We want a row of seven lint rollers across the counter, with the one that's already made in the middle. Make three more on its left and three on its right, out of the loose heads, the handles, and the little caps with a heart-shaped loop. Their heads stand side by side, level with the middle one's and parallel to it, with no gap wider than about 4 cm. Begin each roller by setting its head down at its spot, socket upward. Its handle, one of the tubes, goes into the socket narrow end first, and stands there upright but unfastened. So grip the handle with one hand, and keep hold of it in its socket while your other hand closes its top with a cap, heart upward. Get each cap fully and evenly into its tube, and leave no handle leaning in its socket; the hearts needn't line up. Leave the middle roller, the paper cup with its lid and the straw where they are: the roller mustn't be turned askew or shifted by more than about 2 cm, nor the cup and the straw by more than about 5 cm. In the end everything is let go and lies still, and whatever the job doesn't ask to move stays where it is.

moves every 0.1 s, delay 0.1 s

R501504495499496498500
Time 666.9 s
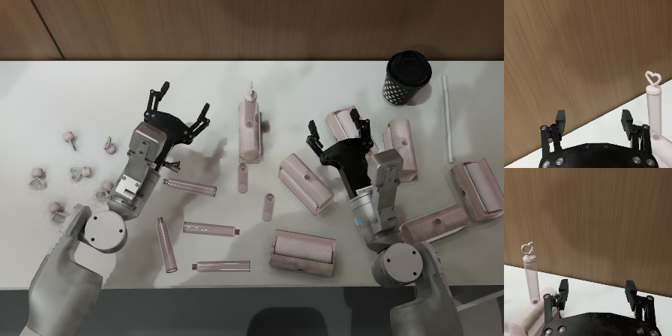C565 R537677355469491594595499532071e580690215 L475675364542492590589524461070e414686231

R502509489497492496500
R505515483495488493500
R505517478494485492500
R507517477494485491500
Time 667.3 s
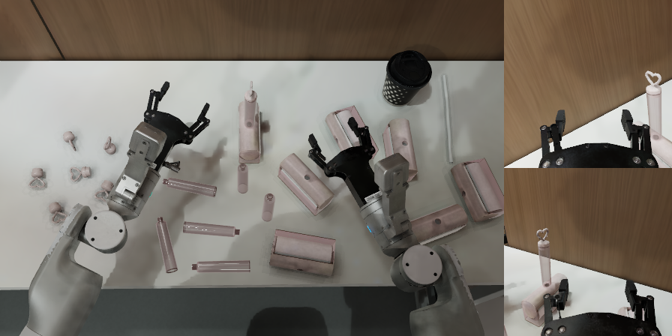C565 R537682349452499588588494548071e588687213 L475675364542492590589524461070e414686231

R507517476494486491500
R507517475494486492500
R506517474493485492500
R507517474493485491500
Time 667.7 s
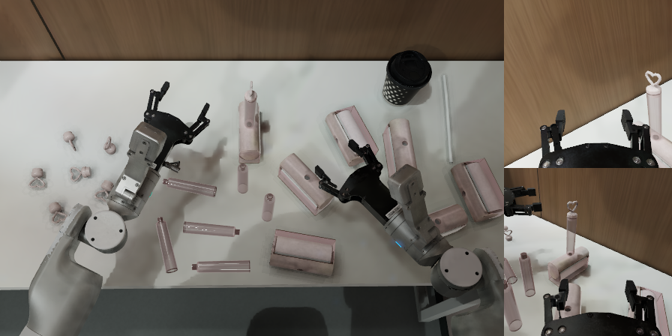C565 R539688339434513574574490567071e600680212 L475675364542492590589524461070e414686231

R509516474493485491500
R509517473493485492500
R509517473493486492500
R509516473493486491500
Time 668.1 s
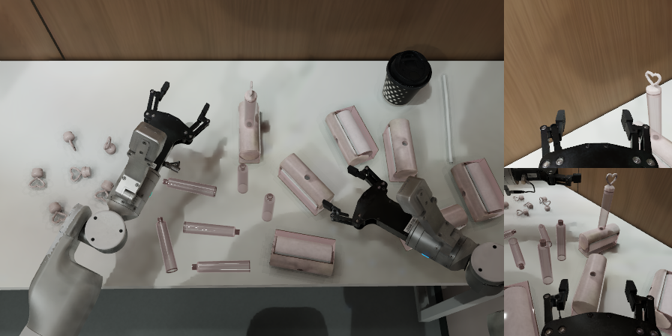C565 R541693328423526558558490581071e608673212 L475675364542492590589524461070e414686231

R508515471493485491500
R508513472493485492500
R507512474494487492500
R505507485496492495500
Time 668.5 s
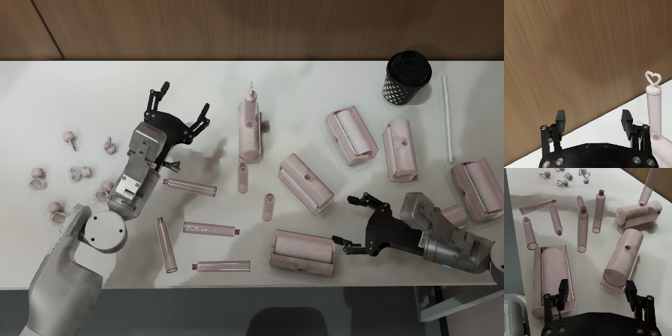C565 R543700316416540537538494592071e615666213 L475675364542492590589524461070e414686231

R504506487497493496500
R504507486497493496500
R504507487497493496500
R503506490498494496500
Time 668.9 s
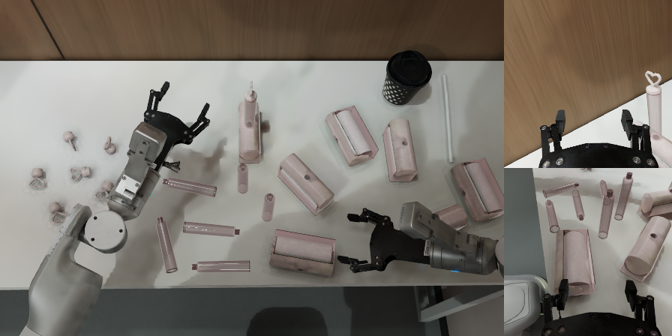C565 R544703308415548523526498597071e617662215 L475675364542492590589524461070e414686231

R502503496500497498500
R501502496500498498500e506490504
R501503494499497498500e507488505
R502502495499497498500
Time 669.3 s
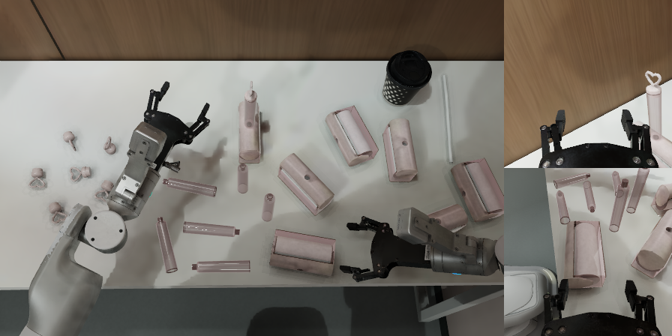C565 R545705306416550520522498598071e619660216 L475675364542492590589524461070e414686231

R501502495499497499500
R501502495499497498500
R502502495499497498500
R501501498e504493504
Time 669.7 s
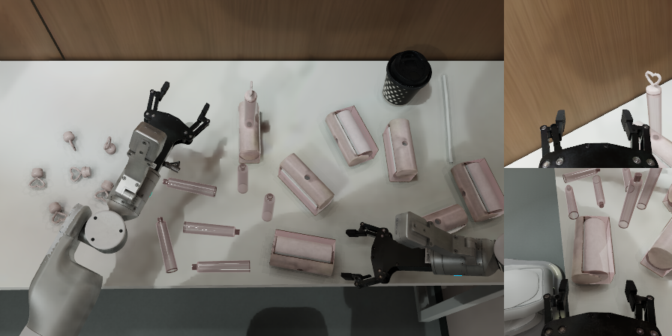C565 R545706303416552515517500598071e620659217 L475675364542492590589524461070e414686231

Re503493503
R501499502
R501499502
R501499502
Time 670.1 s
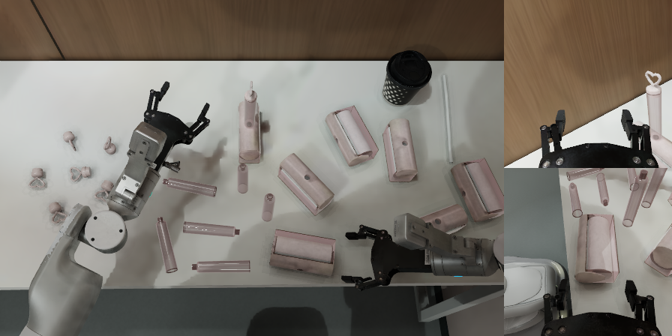C565 R545707302416553513516501599071e621657218 L475675364542492590589524461070e414686231

R501499502
R501499502
hold
hold
hold
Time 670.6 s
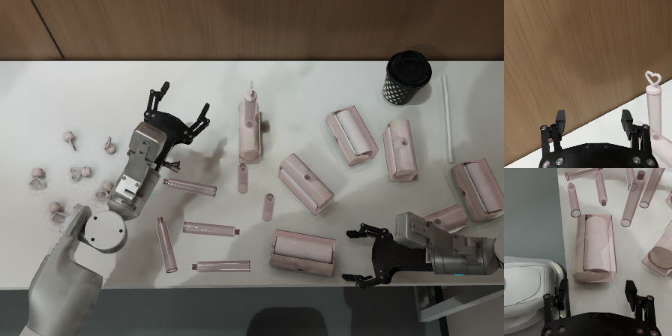C565 R545706303416553514516500599071e621657218 L475675364542492590589524461070e414685231

hold
Le488493505
Le476485510
Le472480513
Le472478515
L499502500e471474517
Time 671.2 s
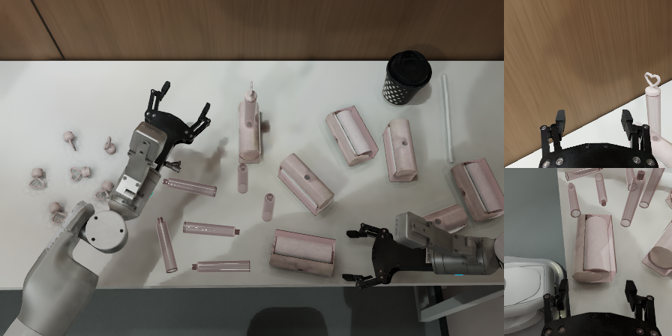C565 R545706303416553514516500599071e621657218 L475674364542492590589524461070e407681235

L497503500e471472517
L495504500
L493504501
L494504501
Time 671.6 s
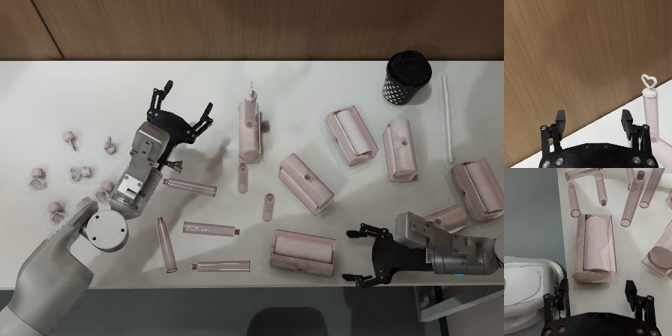C565 R545706303416553514517500599071e621657218 L476674364543492590588525460070e401676239

L496503500
L497502500
hold
hold
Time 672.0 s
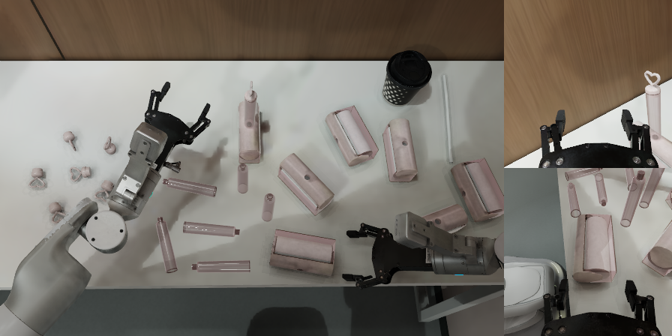C565 R545706303416553514517500599071e621657218 L475675364542492590589524461070e400674240

hold
hold
hold
R498499501499500496500
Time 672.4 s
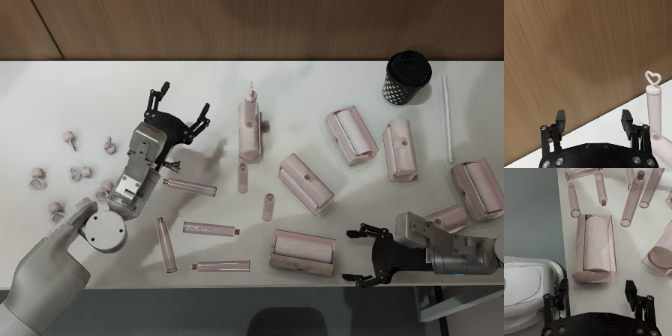C565 R545706303416553514516500599071e621657218 L475675364542492590589524461070e399673240

R497497502498500491500
R495495503499499487500
R494495503499499484500
R491496501499500483500e501491518
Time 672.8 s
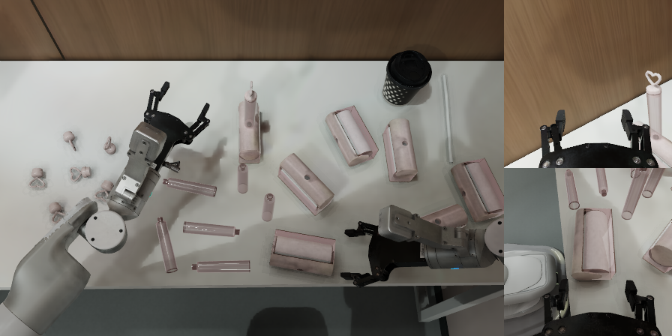C565 R544706303425565512517502599071e621655221 L475675364542492590589524461070e399673240

R490496500499500483500e499493520
R488502499500500486500
R484505499500499491500
R484512499500499496500
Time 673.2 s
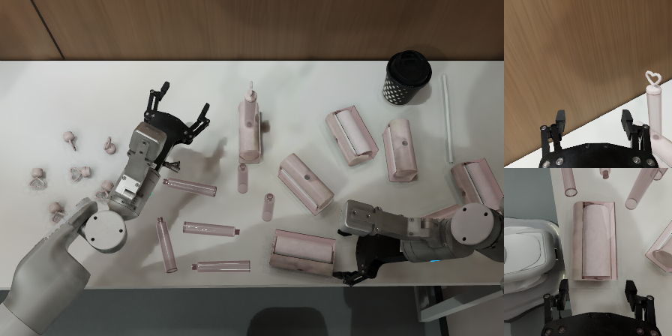C565 R541707303442581510518501598071e620654228 L475675364542492590589524461070e399673240

R485515501
R487518501
R488517501e495505507
R493510500499500500460e498500505
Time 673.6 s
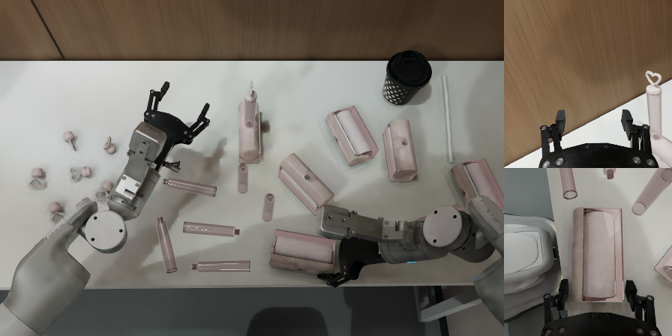C565 R535713304443582510517500599071e617658231 L475675364542492590589524461070e399673240

R498502501500500500460
R500500501501500500460
R499500500500500500460
R499500500500500500460
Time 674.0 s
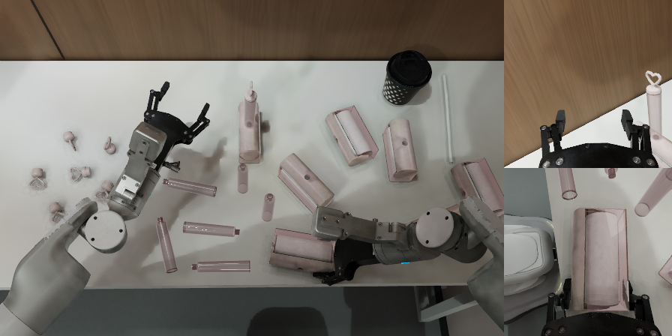C565 R534715304443582510517500599062e617658232 L475675364542492590589524461070e399673240

R499492500 L502498500495499500500
R499483500 L505496501490498501500
R488478498498504506490 L507490501490498501500
R478478497495509512490 L506488501490498500500
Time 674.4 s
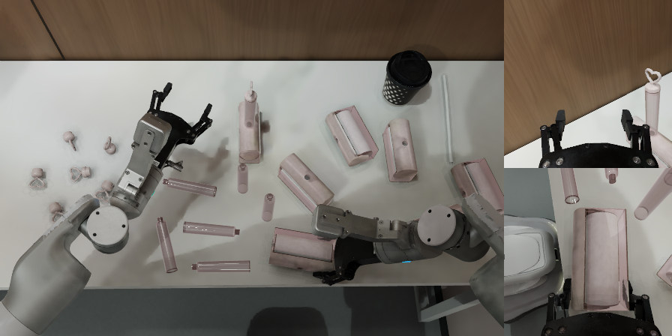C565 R533710304442581510518501598062e617658232 L476675364540502592589521460070e399673241

R473485494492510515490 L505489500490498500500
R473490494492509515490 L506489499491498500500
R473493495492509514490 L506490499492498500500
R473493496491510514490 L506490499492499500500
